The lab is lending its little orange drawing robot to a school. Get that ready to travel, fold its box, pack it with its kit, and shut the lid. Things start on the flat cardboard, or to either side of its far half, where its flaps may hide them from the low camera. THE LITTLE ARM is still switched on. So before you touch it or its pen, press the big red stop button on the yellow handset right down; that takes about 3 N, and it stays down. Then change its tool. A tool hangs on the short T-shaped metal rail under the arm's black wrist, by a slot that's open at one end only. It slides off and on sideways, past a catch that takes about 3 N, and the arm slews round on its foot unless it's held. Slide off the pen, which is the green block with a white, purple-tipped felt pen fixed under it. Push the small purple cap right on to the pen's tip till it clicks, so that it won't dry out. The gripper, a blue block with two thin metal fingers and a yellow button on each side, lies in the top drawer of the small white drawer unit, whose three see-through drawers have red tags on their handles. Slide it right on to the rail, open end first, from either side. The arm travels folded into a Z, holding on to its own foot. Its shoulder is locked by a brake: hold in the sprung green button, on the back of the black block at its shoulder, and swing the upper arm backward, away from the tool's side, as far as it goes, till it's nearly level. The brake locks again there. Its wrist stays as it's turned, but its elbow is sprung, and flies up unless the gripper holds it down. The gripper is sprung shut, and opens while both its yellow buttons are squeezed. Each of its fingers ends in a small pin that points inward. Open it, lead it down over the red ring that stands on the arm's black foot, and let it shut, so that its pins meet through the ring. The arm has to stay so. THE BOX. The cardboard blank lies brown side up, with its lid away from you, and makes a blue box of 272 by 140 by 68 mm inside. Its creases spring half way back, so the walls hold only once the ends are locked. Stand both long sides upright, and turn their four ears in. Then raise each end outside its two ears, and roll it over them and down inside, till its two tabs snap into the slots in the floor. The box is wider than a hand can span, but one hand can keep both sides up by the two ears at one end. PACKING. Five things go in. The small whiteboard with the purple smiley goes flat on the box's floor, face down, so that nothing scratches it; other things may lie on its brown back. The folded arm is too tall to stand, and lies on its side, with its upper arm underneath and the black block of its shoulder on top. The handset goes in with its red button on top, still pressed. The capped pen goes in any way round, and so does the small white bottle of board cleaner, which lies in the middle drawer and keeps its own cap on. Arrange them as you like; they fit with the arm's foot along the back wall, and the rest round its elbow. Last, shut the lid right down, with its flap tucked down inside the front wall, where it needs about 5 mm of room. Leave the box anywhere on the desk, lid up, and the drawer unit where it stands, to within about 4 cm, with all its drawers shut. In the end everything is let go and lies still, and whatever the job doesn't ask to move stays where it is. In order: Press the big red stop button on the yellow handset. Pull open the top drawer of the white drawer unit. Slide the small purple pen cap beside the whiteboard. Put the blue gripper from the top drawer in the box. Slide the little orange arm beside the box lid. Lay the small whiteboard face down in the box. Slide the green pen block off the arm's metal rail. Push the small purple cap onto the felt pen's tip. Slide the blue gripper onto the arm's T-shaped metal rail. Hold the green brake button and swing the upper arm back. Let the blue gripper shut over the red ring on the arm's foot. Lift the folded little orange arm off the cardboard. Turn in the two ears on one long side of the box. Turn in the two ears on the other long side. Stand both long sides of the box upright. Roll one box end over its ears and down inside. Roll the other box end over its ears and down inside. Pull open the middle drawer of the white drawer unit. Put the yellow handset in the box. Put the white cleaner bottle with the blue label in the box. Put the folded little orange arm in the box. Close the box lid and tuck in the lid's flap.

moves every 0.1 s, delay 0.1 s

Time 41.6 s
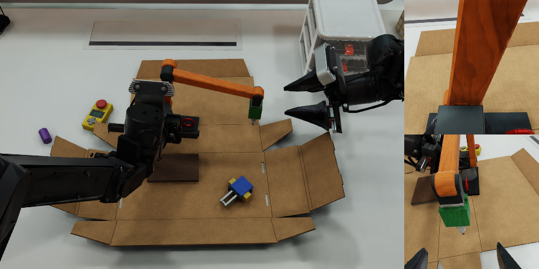C555 R541649374407534510510500599057 L482662379512542590599499488032

L501502499499501501486
L501502499
L500502499
hold
L500502499
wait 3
R485507497500501499500
R470513494500502498500
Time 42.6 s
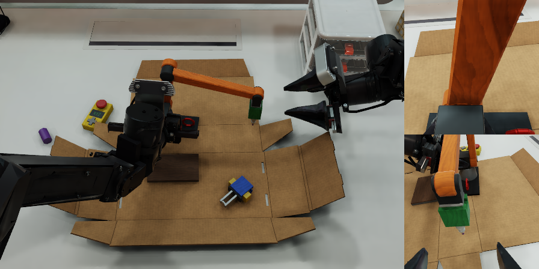C555 R540650374407534510511501599057 L482662379512542590599499487032

R464512498501502498500
R468507504503503498500
R479506506502503498500
R488504508502503498500
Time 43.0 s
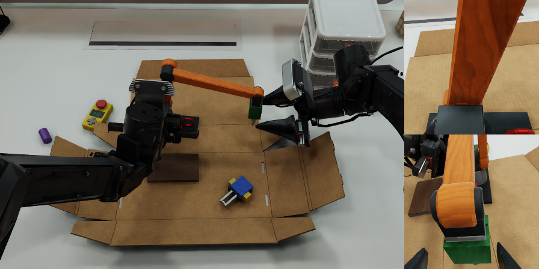C555 R527655371407535509510502599057 L482662379512542590599499487032

R495500506501502498500
R500499504501502498500
R501499503501502498460
R501499502501501498460
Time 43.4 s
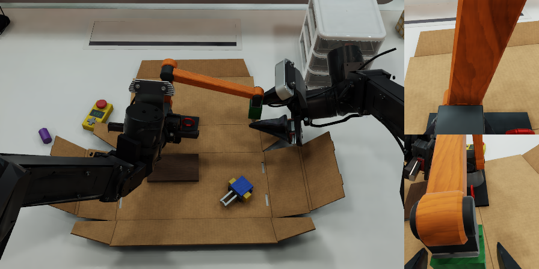C555 R525656372407535511512501599050 L482662379512542590599499487032

R501498502501501498472
R501498502501501499485
R501498502501501499485
R500498502501501499485
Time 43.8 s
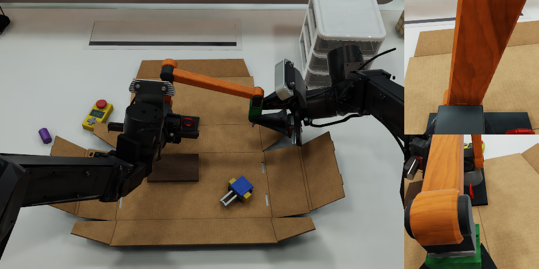C555 R525656372407536511512501599030 L482662379512542590599500487032

R500498501
hold
hold
hold
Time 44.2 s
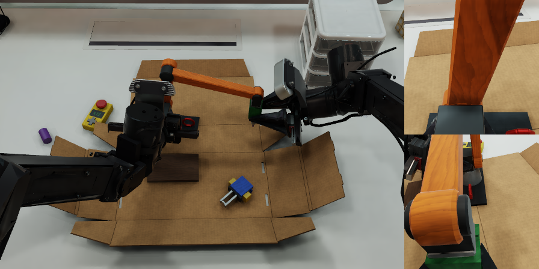C555 R525656372408537512513501599030 L482662379512542590599500487032

R500500498
R500500494
R499500491
R498499488
R496500483
